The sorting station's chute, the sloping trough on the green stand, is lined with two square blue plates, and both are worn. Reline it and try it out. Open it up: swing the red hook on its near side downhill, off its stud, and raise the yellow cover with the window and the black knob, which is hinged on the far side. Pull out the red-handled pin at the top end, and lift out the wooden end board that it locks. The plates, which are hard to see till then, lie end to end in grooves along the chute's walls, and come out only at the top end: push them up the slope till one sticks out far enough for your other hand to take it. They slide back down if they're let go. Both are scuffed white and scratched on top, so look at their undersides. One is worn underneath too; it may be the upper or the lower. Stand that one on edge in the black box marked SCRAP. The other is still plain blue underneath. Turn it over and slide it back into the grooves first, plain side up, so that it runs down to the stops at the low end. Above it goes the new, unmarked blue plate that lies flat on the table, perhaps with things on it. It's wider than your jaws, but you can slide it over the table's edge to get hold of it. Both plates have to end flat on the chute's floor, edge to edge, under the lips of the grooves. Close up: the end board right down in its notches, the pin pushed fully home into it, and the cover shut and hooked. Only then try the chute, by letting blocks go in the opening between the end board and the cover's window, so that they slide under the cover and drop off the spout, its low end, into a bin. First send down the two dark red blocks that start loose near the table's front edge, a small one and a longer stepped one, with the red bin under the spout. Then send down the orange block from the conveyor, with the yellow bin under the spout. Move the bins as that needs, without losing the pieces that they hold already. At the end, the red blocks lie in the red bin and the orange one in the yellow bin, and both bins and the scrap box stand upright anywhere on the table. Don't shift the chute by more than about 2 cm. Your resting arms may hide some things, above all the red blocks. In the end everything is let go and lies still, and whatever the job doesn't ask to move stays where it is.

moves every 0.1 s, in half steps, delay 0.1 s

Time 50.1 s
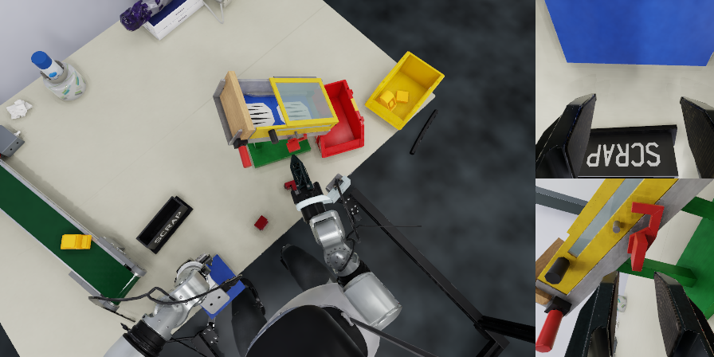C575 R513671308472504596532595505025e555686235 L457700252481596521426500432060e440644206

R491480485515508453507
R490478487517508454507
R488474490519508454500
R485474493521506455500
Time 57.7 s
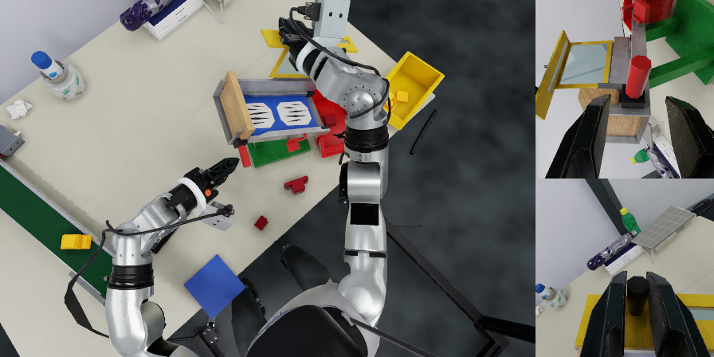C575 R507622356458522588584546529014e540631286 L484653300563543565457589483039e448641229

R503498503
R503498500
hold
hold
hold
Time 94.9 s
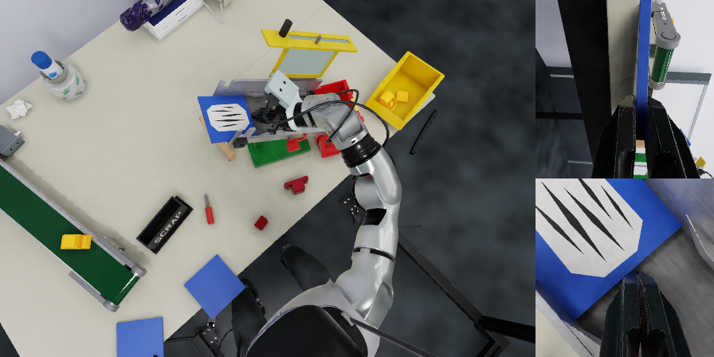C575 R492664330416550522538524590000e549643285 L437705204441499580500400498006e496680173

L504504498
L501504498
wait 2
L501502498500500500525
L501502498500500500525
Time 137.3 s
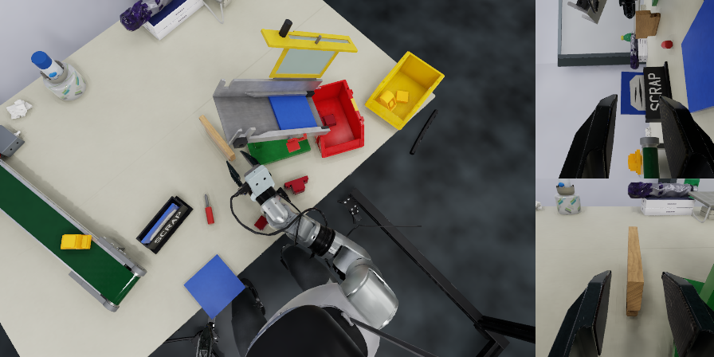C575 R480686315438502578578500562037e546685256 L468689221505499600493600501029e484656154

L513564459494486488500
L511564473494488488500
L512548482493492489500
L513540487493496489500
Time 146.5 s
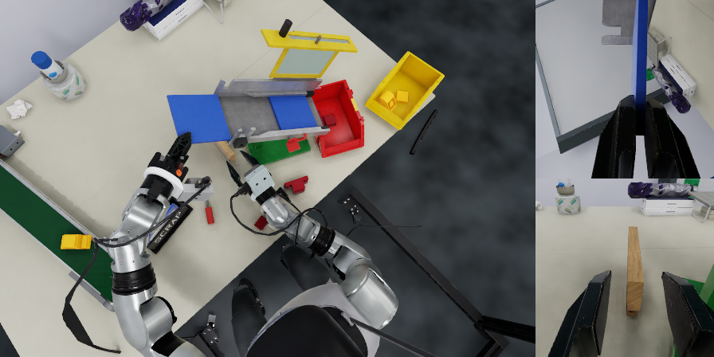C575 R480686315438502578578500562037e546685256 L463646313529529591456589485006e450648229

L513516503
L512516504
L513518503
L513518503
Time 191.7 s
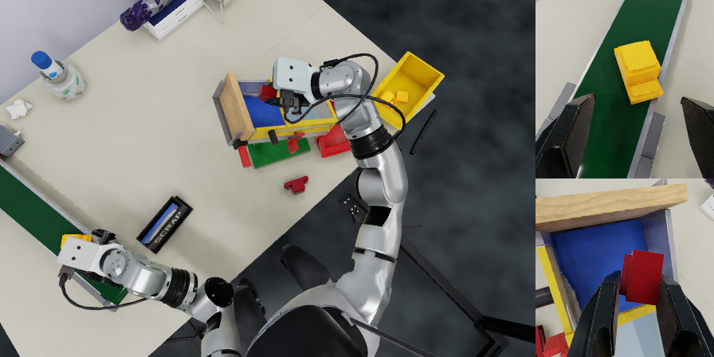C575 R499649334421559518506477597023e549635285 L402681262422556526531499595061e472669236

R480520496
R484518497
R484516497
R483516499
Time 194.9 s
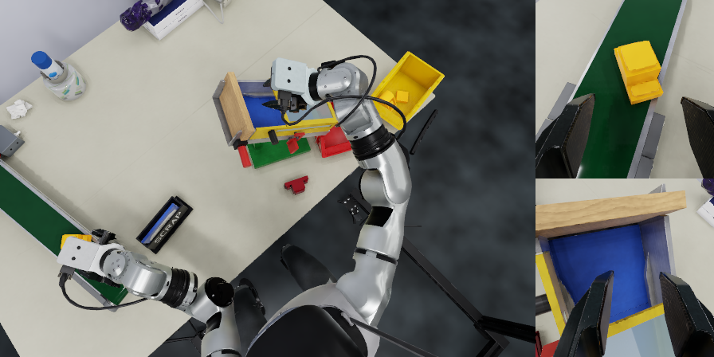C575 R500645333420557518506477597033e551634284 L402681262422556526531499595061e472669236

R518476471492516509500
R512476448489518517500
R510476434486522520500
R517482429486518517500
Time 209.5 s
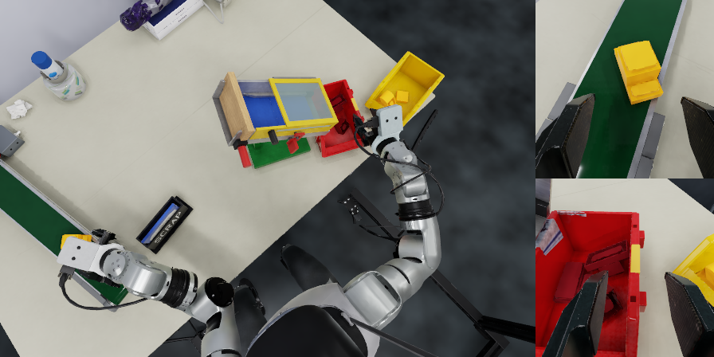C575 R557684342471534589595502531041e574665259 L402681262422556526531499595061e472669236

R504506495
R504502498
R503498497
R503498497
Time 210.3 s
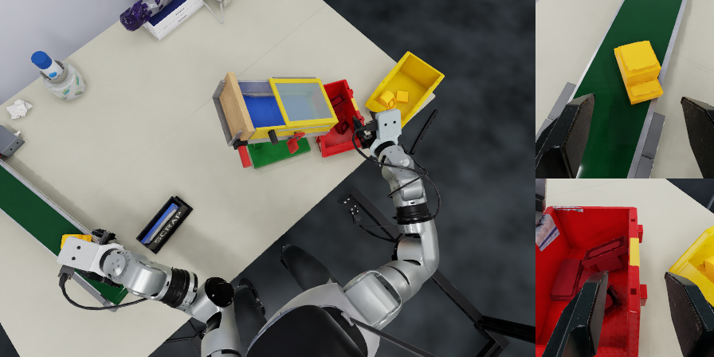C575 R557685341472533590596501529041e574667257 L402681262422556526531499595061e472669236

hold
hold
hold
R497514513500498500490
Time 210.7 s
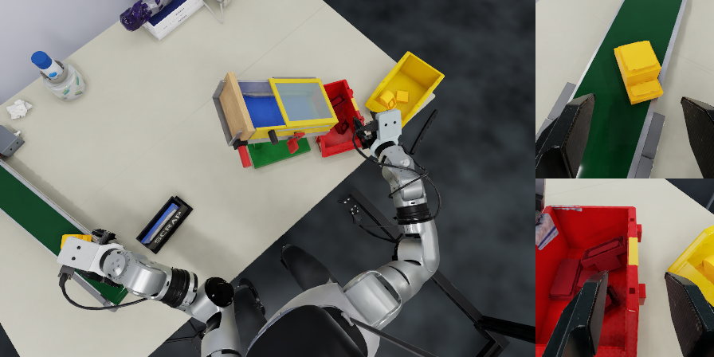C575 R558685341472534590596501529041e574667258 L402681262422556526531499595061e472669236

R494528529500496500490
R493544533498496499494
R496550530
R499536517
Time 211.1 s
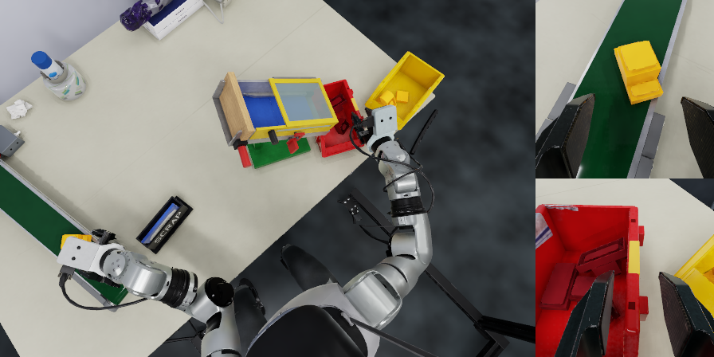C575 R556689347471533590595501531032e571667261 L402681262422556526531499595061e472669236

R501522506
R500512497497500500468
R496506499499500502468
R497506497499500502482
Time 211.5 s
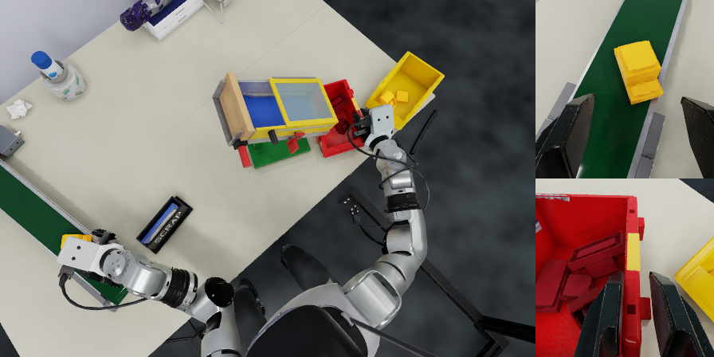C575 R557691347471533590595500531016e570668263 L402681262422556526531499595061e472669236

R497506497499500502485
R497506497499500502485
R497506497499500502485
R515504491
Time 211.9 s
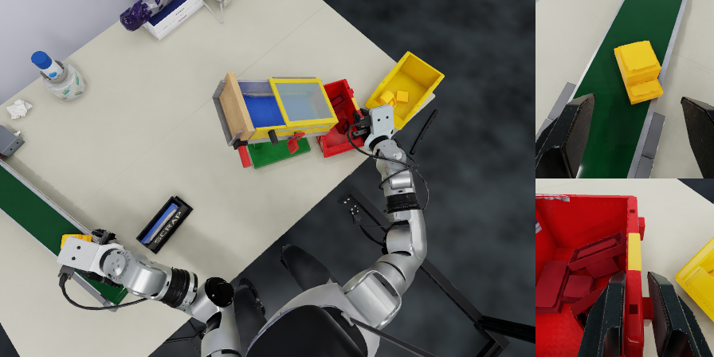C575 R556691347471533590595500531016e570668262 L402681262422556526531499595061e472669236

R533504485
R543502479
R545500477
R543500460
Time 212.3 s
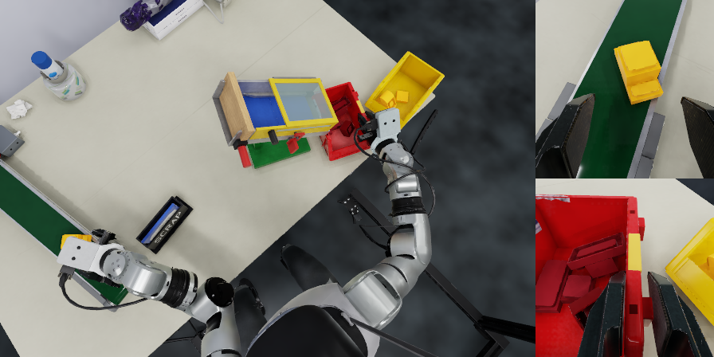C575 R561691344470533590595500532016e573667258 L402681262422556526531499595061e472669236

R540500445
R536496434
R534494430499498502490
R534494427
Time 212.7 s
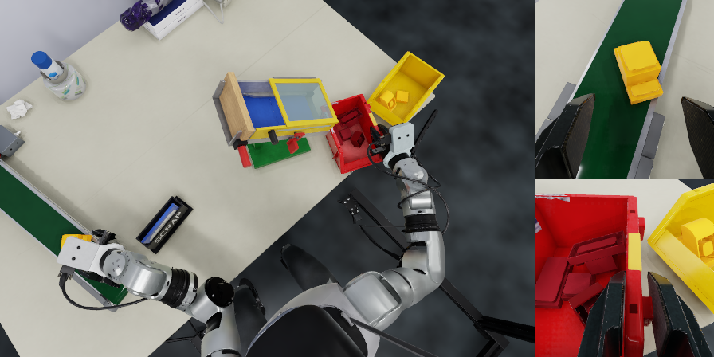C575 R568691334470533590595500532016e577667249 L402681262422556526531499595061e472669236

R534492427500496503490
R523492449
R526494446502494501490
R529492439502492501490
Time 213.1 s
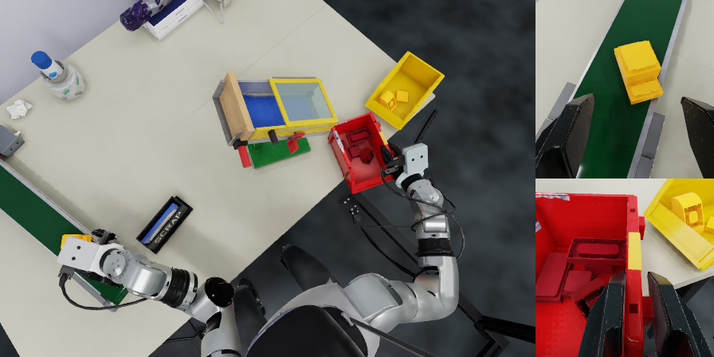C575 R572691323467533588594501534016e580665238 L402681262422556526531499595061e472669236

R527490447501492498490
R515488463501494498490
R504488470503492500490
R479480465503486500490
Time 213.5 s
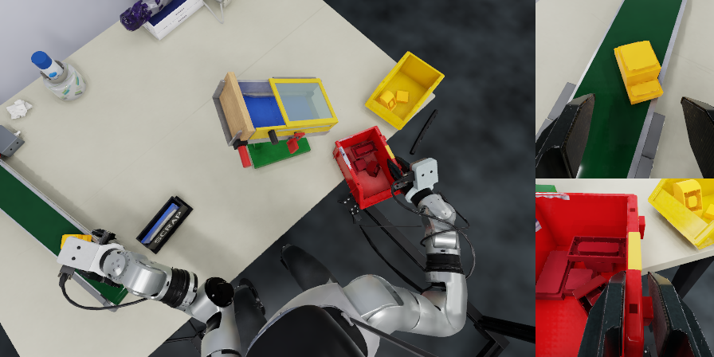C575 R575692314463534586592501539016e581663231 L402681262422556526531499595061e472669236

R457474465503478500490
R437470464503472500490
R428470465504470501490
R429474463503472503490
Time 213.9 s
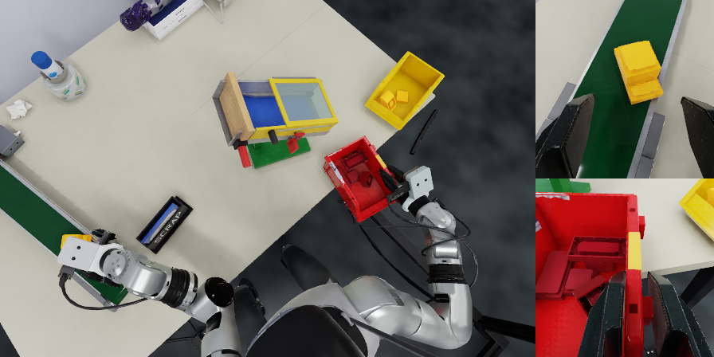C575 R566688308450534580585501553016e582661227 L402681262422556526531499595061e472669236

R429480460502470501490
R429488457502468501490
R439492464502472501490
R440494466503474500490
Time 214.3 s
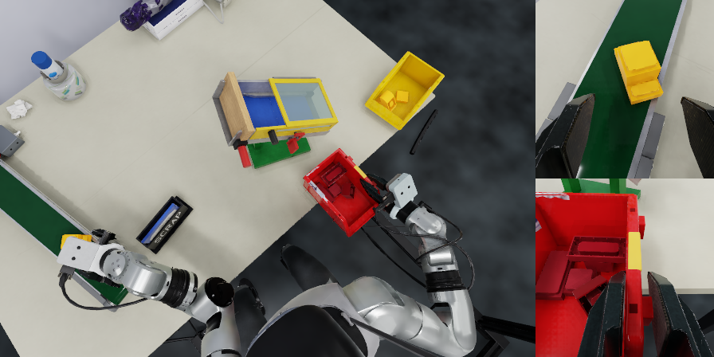C575 R553687301436533569574502567016e582660225 L402681262422556526531499595061e472669236

R435496465503472500490
R431498464503470500490
R429498470501472498490
R422496475501472498490
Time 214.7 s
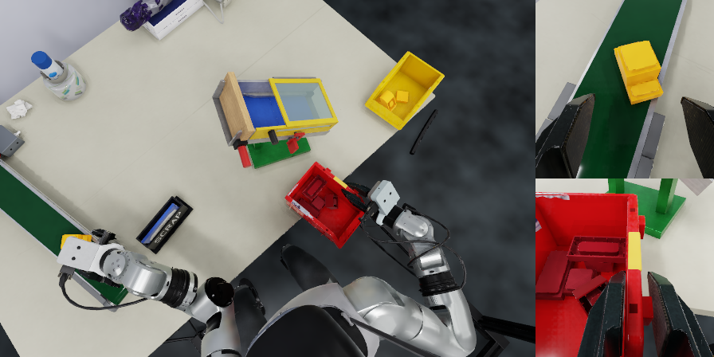C575 R541687295425533557561502579016e582660225 L402681262422556526531499595061e472669236

R420496478501472498490
R422498485500474500490
R419500491500476500490
R420500494500478500490
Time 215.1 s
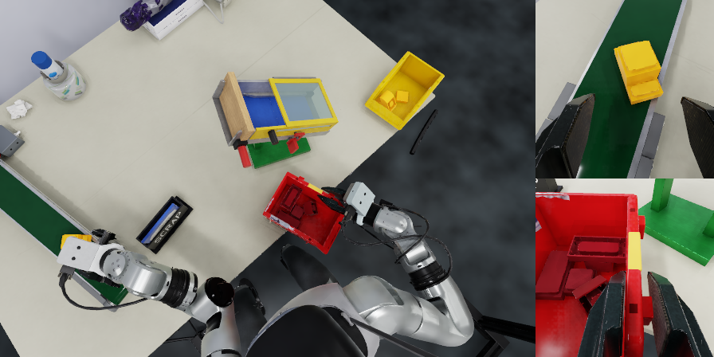C575 R526686293416532544547501588016e582662232 L402681262422556526531499595061e472669236

R422504501498480499490
R424506508498482499490
R438506509498486499490
R453512516496492499490
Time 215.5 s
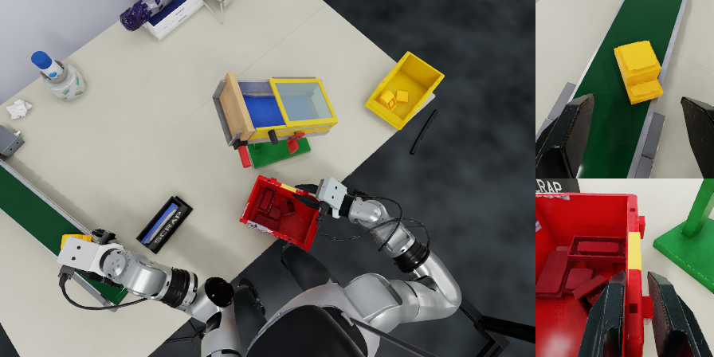C575 R512686295412532534535499594016e580666243 L402681262422556526531499595061e472669236

R464512522
R467508525
R481508513
R488510511
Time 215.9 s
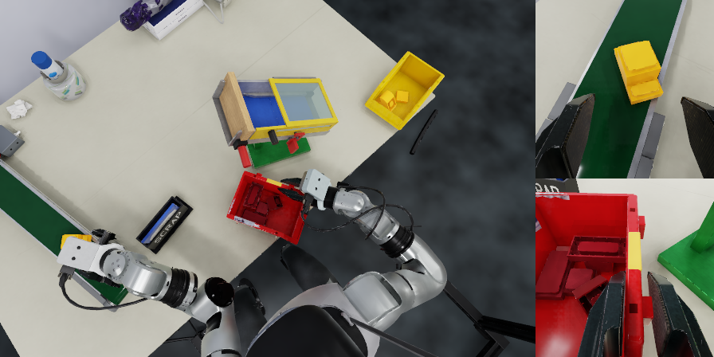C575 R506687298411534532534501594016e576668250 L402681262422556526531499595061e472669236

R490510512
R491506514
R495508509
R499510504
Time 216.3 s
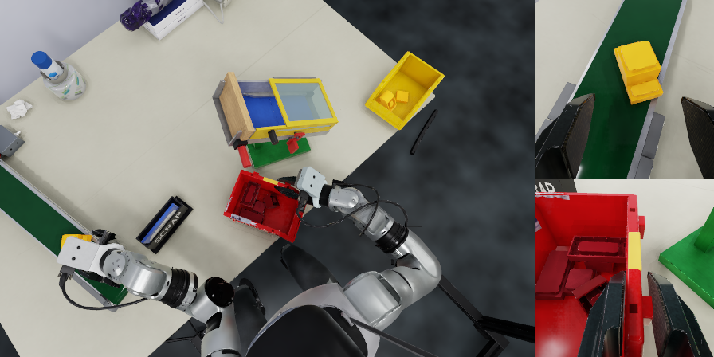C575 R505690299412535531534502594016e575669252 L402681262422556526531499595061e472669236

R499510504
R499510504
R497512503
R499508502
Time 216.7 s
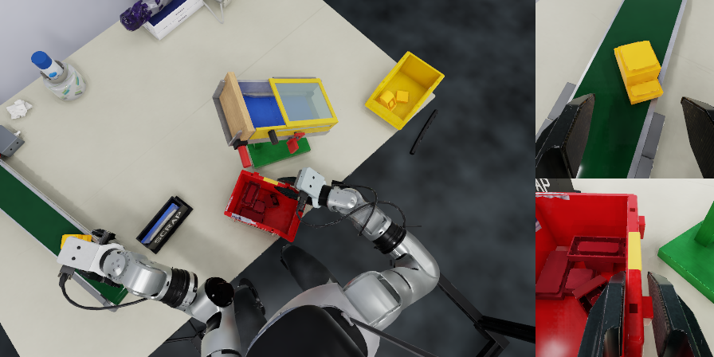C575 R505691300411533532534501594016e574670252 L402681262422556526531499595061e472669236

R502508501
R503510500
R503510500
R504508501
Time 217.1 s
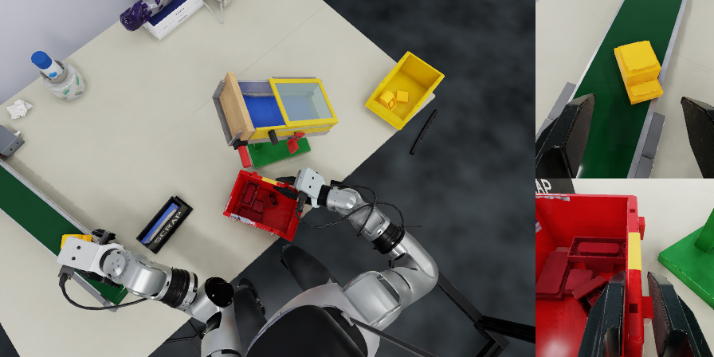C575 R505691300411532532534500594016e574670251 L402681262422556526531499595061e472669236

R503508500
R503508500
R504508501
R503508500
R503508500497500497523
R504508498497500497523
R503504500498500499518
R499496502
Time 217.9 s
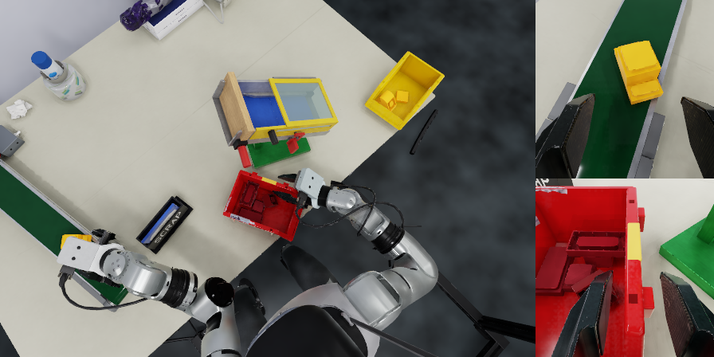C575 R505693300412535531534502594037e574671251 L402681262422556526531499595061e472669236

R499494502
R499496502
hold
R517460495
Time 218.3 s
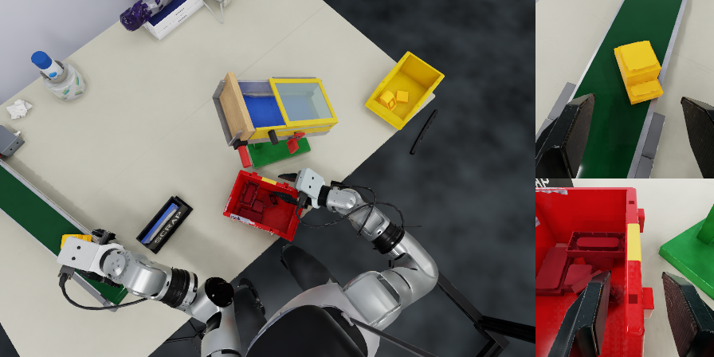C575 R505693300411534532534502594037e575669251 L402681262422556526531499595061e472669236

R534424489
R540422489499506502500
R535434498499512504500
R548452511499524504500
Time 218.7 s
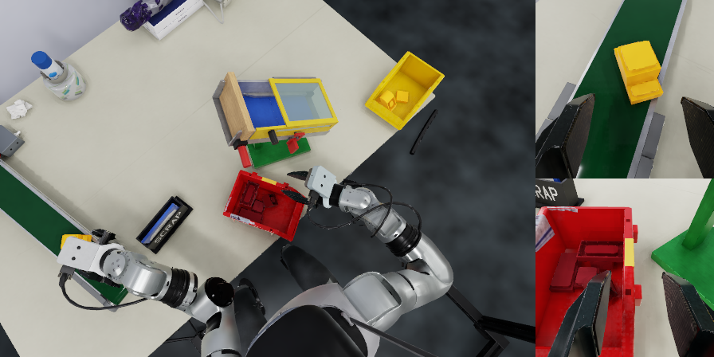C575 R512682299412534534537501593037e579665249 L402681262422556526531499595061e472669236

R563458518500532503500
R553468517500528503500
R555470521499530502500
R564472526499534502500
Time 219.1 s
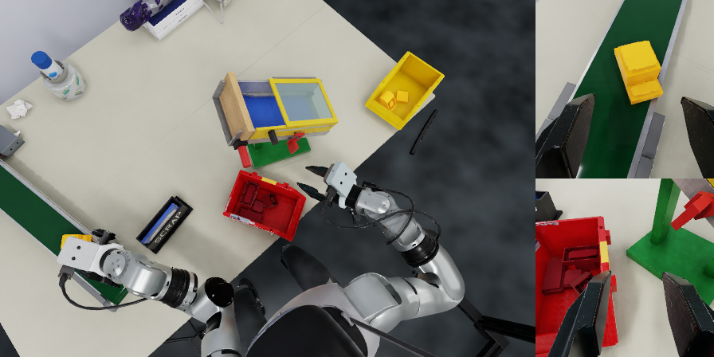C575 R521676302419532549552502585037e582662243 L402681262422556526531499595061e472669236

R560478521497530500500
R562478525499530502500
R568480530497534500500
R567484529497532500500
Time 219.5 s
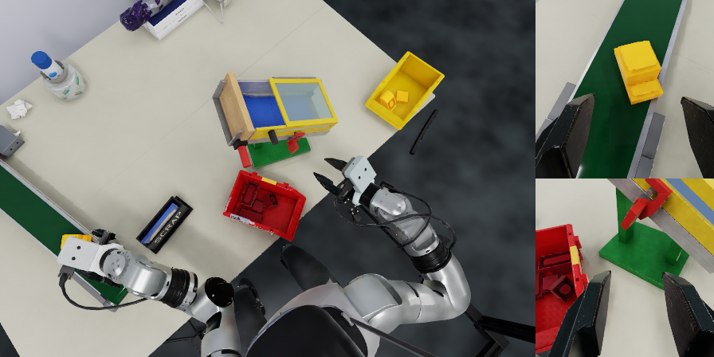C575 R531672306430532563567502574037e583661240 L402681262422556526531499595061e472669236

R572490533497532500500
R576492536497534500500
R573494534497534500500
R573498537496534499500
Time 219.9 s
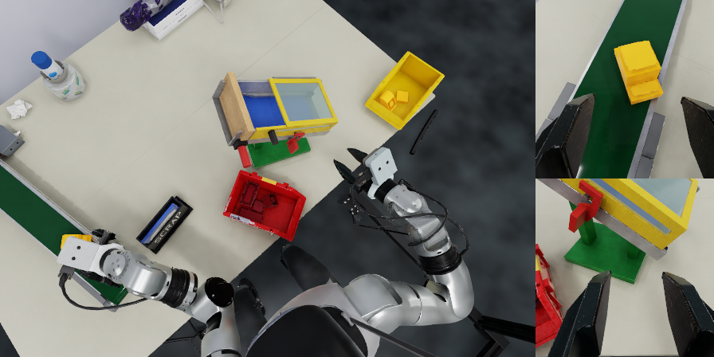C575 R543669312442532575580503560037e583660239 L402681262422556526531499595061e472669236

R576500539497536497500
R572502538497534497500
R572502541497534497500
R576504543497534497500
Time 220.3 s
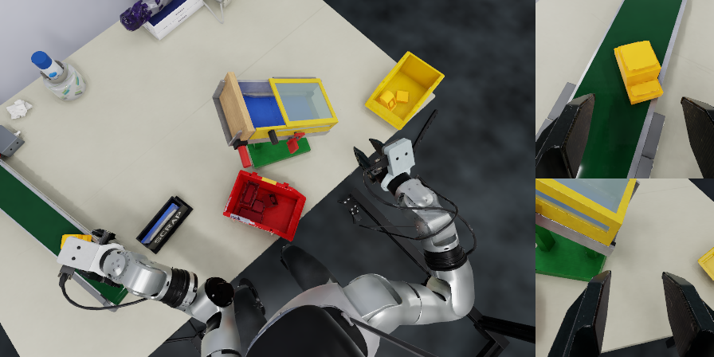C575 R554669318458534584590502543037e583659241 L402681262422556526531499595061e472669236

R569506538497532497500
R571510540497534497500
R574514545498538496500
R564516539498532496500
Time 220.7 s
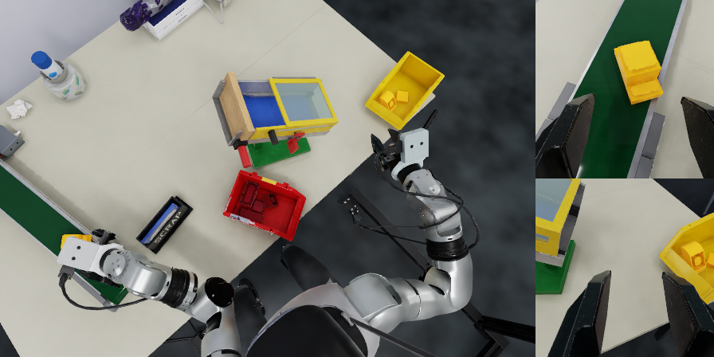C575 R565670325476534591597503525037e583660244 L402681262422556526531499595061e472669236

R565520537498536496500
R568520543498540496500
R553516533498532496500
R554520531497534495500
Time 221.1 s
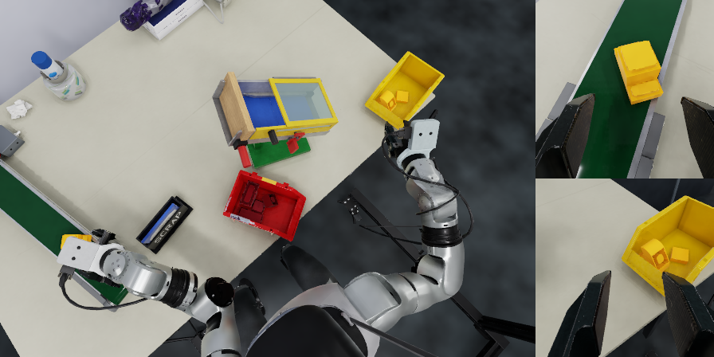C575 R574673332495535594600503505037e580662250 L402681262422556526531499595061e472669236

R558522537498540493500
R560524541499546494500
R556526536499546494500
R540520520499532494500
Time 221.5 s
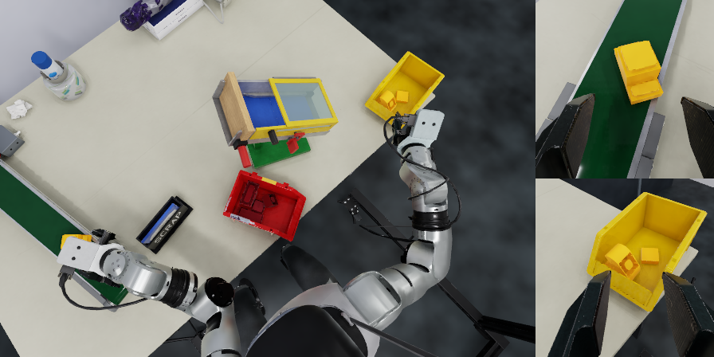C575 R582677339518535592598502480037e576664256 L402681262422556526531499595061e472669236

R535518518499530494500
R530516517499532494500
R526514516501530496500
R525516510499530494500
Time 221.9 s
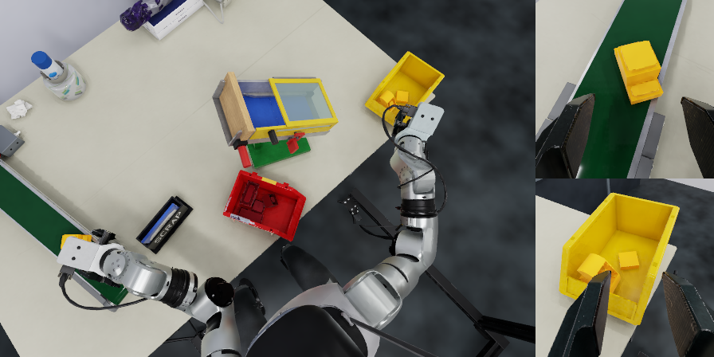C575 R586680343534534587593501463037e572666262 L402681262422556526531499595061e472669236

R522514508499528494500
R516510508501526496500
R513508506499520494500
R512508507501524496500
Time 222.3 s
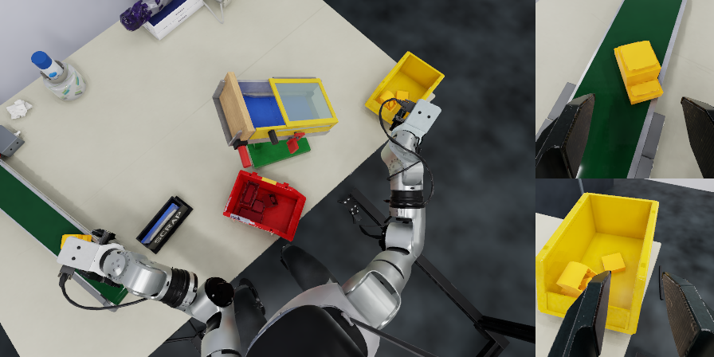C575 R589682344547534581586501449037e567667266 L402681262422556526531499595061e472669236

R512508507501528496500
R512510504501530496500
R512504502499520494500
R507500501499508494500
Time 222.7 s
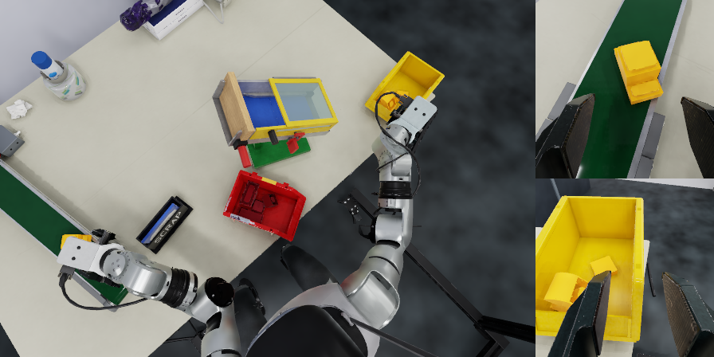C575 R590684345560533573577502436037e563668269 L402681262422556526531499595061e472669236

R502496501
R497492503
R497492503
R497492503
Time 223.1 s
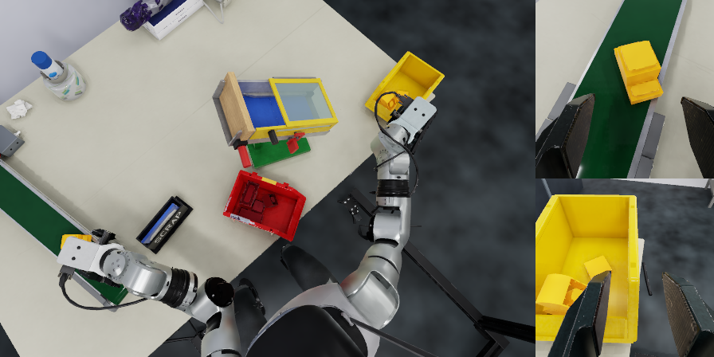C575 R591685345561533572576501435037e562668270 L402681262422556526531499595061e472669236

R497494503
R499494502
R499494502
R499496502
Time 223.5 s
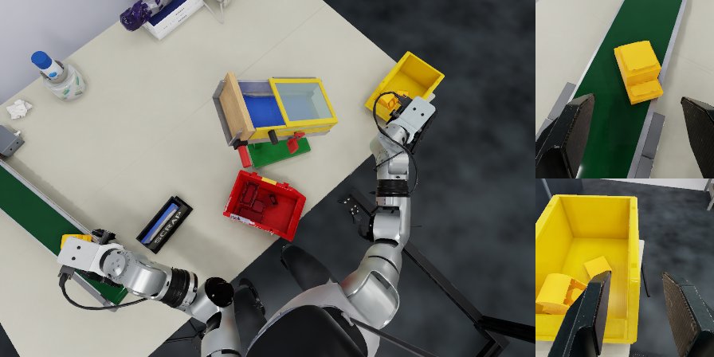C575 R591684345561532573577500436037e562668270 L402681262422556526531499595061e472669236

hold
hold
R510514510500498500492 L476514511500492500487
R518530520500496500492 L451528519500484500487
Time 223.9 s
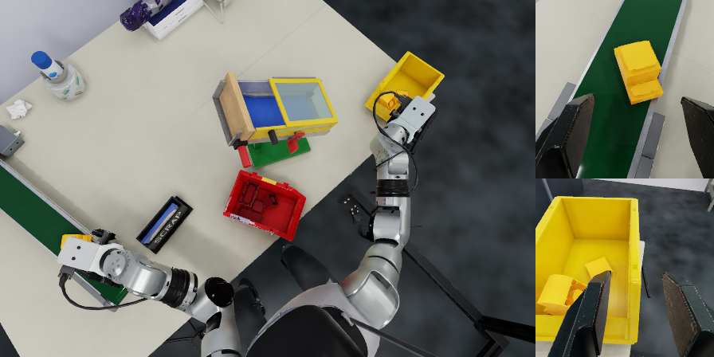C575 R591684346561532573577500436035e562667271 L401681262421556524530500596056e471668236

R517532517498496499495 L452528520502486501492
R520536514 L458534517503494500500
R519538515 L455534515
R515528510 L466520513
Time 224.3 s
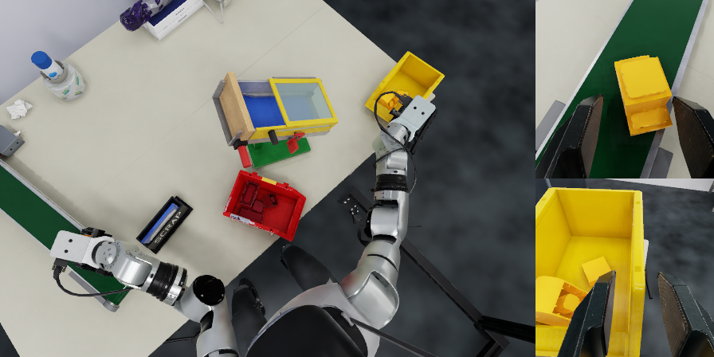C575 R593690349559532574578501438030e560666273 L392687264419556519524501597049e468665237

R510518500 L489510514
R504506498498500499470 L501500508503500500460
R500502500500500500470 L499494504502498501460
R500502500500500500484 L499494504502500501466
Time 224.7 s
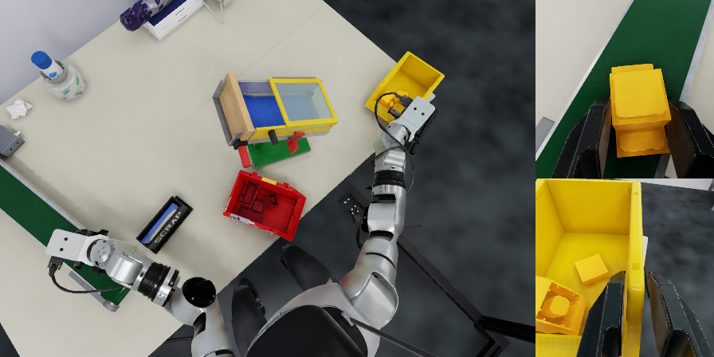C575 R595692349560533573578500437010e559665275 L390689265419556519524501597030e465664236

R500502500500500500491 L499494504503500500471
R500502500500500500491 L499494504503500500472
R500500500500500500491 L500496503503500500472
hold
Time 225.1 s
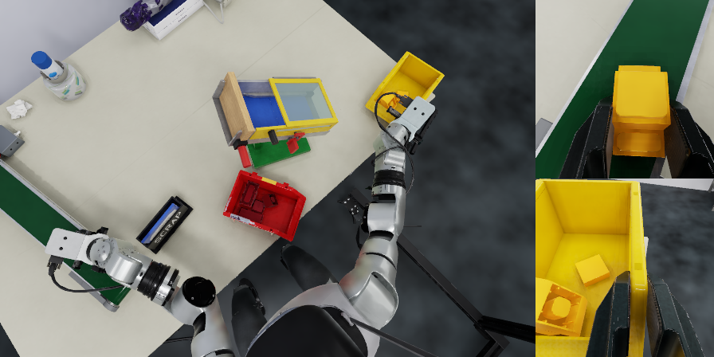C575 R595692349560532574578500437010e559665274 L390688266420556520524500597029e465663236

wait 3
R494492495500492500491 L501472498499504502490
R485484490500484500491 L503442497499508502490
R484484492502486501491 L503446497499508502490
R472488500503478505491 L503460490501518506490
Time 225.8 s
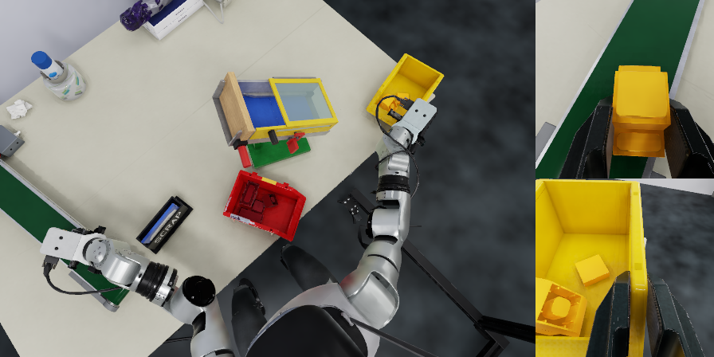C575 R594691348555533577582497443010e563666271 L391681267420556524527498596029e464664235

R467490502503468505491 L509472486501530508490
R463492498503458503491 L514470480503540513490
R456492500503456505491 L520468482504544511490
R455490502505456507491 L527466486506546512490
